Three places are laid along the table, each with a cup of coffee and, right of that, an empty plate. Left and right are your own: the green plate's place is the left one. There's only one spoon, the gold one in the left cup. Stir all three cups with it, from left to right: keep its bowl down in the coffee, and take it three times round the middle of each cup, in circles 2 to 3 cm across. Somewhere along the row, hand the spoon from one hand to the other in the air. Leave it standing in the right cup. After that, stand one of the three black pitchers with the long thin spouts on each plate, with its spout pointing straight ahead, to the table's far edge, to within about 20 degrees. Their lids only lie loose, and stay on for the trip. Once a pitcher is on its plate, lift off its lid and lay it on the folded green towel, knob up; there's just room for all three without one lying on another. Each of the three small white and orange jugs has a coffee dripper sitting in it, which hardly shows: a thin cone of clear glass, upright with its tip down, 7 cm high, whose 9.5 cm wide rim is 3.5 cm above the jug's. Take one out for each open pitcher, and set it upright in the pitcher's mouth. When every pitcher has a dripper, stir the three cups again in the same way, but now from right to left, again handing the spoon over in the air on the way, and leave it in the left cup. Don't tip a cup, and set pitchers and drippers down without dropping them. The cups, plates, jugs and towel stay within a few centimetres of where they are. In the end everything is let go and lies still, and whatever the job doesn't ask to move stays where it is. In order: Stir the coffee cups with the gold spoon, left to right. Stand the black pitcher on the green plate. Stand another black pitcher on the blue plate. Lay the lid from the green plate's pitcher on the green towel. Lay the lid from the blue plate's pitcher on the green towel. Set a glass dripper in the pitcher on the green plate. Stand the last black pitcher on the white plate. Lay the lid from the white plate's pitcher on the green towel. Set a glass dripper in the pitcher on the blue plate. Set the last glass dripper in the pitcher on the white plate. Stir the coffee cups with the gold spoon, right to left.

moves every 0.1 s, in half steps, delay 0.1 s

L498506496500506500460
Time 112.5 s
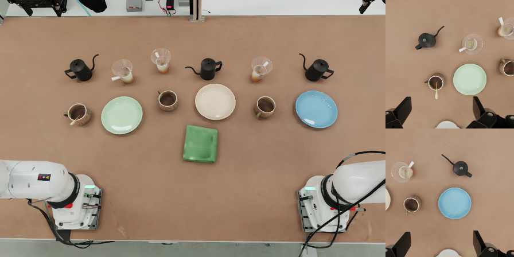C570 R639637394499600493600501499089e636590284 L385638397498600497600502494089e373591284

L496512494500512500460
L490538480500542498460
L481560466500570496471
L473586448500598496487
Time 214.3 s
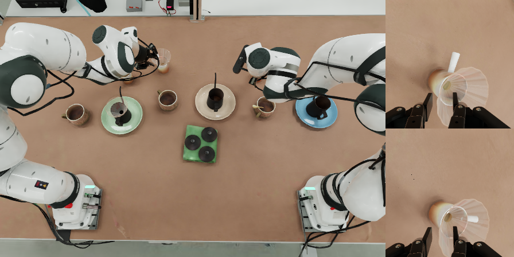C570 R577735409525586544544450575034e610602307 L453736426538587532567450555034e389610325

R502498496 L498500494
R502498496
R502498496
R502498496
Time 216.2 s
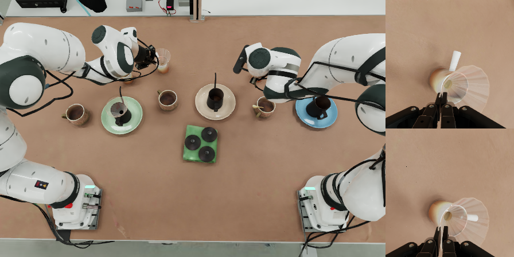C570 R578735408525586544544450575008e610602306 L453735425538587532567450556005e389609325

R498500500498500500493 L500502500500500500495
hold
hold
hold
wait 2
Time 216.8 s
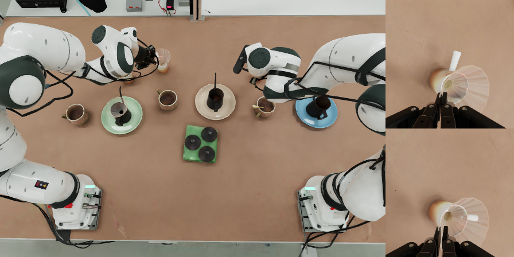C570 R578735408525587543543450575008e610602306 L453735425538587532567450556005e389609325

hold
R500498502 L500500500
R500496502 L500498500
R500462502 L502464500
R502430502 L504432498
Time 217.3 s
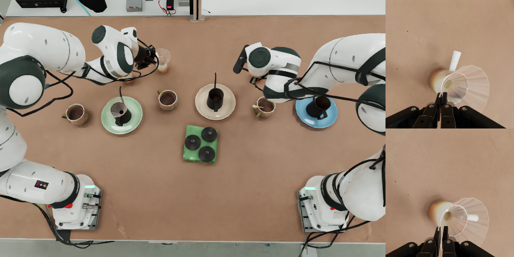C570 R578735408525587542544451575008e611601306 L452735425538587532567450556005e389609324

R520396488502512500493 L524398484500506500495
R540378473504524500493 L546370467502512498495
R575400445502544500493 L583388437502522498495
R601432420502558502493 L609416412502530500495
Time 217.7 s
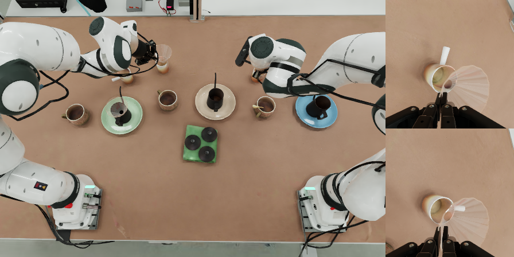C570 R581722407529587540549450572008e615598300 L456724424539587530569450553005e389605319

R623468404502572502493 L624454396502534500495
R631490400504578504493 L634478390500536500495
R637498402504580504493 L638488392502538500495
R639498408506582504493 L636488398502540500495
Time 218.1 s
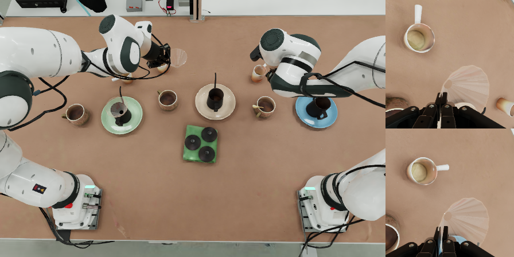C570 R598715395542586527570450551008e623593292 L475717409544587522576450541005e391601312

R641494412506582502493 L639486404504540500495
R643492414506584502493 L641486408504542500495
R641500416508582502493 L647492414502542498495
R639508420508580502493 L653498420502540498495
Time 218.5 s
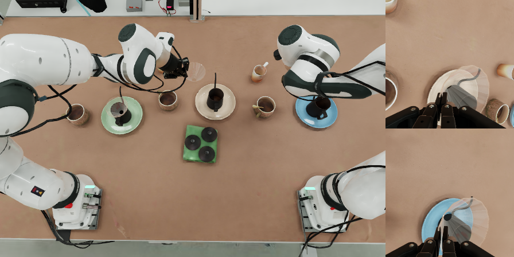C570 R620714381550586507584449519008e630591287 L494716391547587513584451525005e395601310

R613516434508566502493 L635510440502534496495
R587518447508552502493 L617518458502528496495
R550514467508532500493 L582516483500518496495
R522508482508520500493 L554508503502512496495
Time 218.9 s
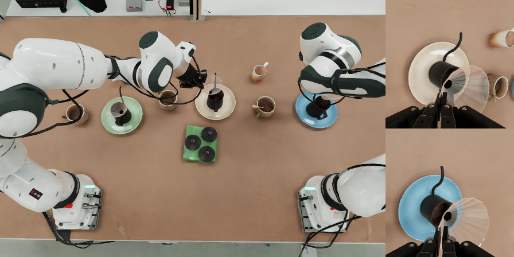C570 R637717372550586492586450492008e634590284 L511718378548588506587452511005e400604311

R506502494508512500493 L534498513502506496495
R500498498508508500493 L526490516502506496495
R500498500508506500493 L524488514502504496495
R500498500506506500493 L522488514502504496495
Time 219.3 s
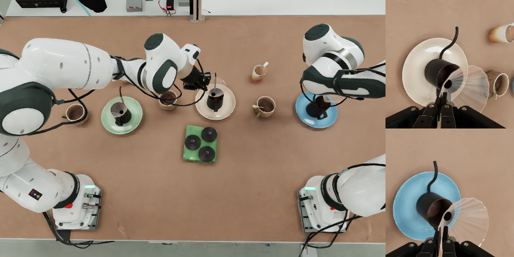C570 R639717370550586490586449488008e635590283 L513719378548587504587452510005e402606313

R500498500506504500493 L520492512
L516498506
L510502502
L506504500
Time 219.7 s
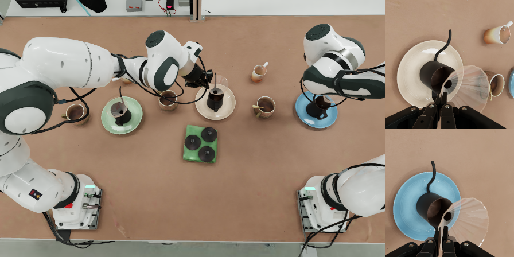C570 R639717370549587490585450485008e635590282 L516718379549587505586450508005e402606313

R502502504
R502502506
R502502506 L496496500
R504500506 L496496500
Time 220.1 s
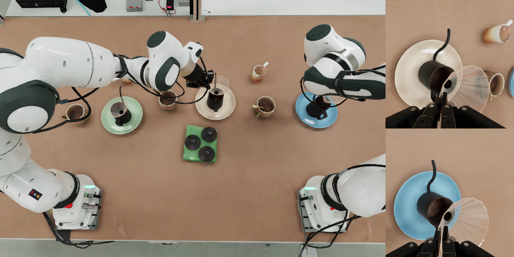C570 R638717370549587490585450485008e636590282 L517719379550587504586450508005e403607314

R504500506 L496496500
R504500504 L496496500
L496498500
L496498498
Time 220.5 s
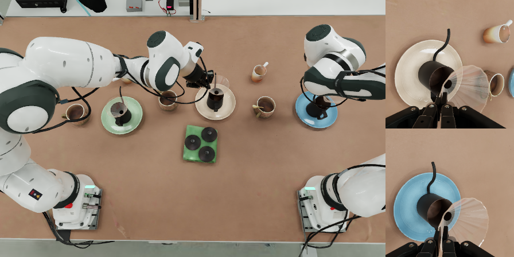C570 R639717370549587491585450485007e636590282 L517719379550587504586450508005e403607314

L496498498
L496498498
R500506500 L496504498
R500512502 L498508498
R500528502 L498526500
R498544502 L498542500
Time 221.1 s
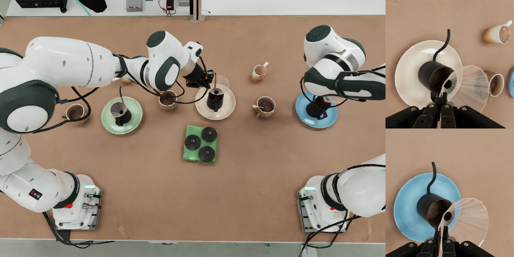C570 R639717370549587492585450485007e636590282 L516719380550587504586450508005e403607314

R500558504 L498560500
R500568506 L500572502
R502570508 L502574502
R504570508 L502570502
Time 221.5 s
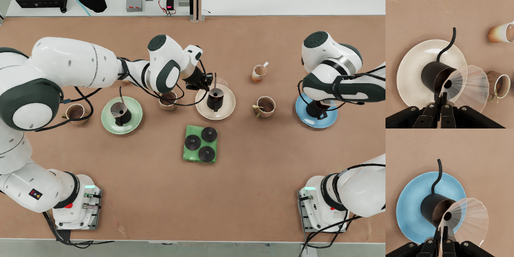C570 R638724369548587493586451485007e634591285 L516725380549587504587451507005e404609317

R506558508 L502556502
R508550508 L504544502
R508534508 L504528502
R508524508 L504516502
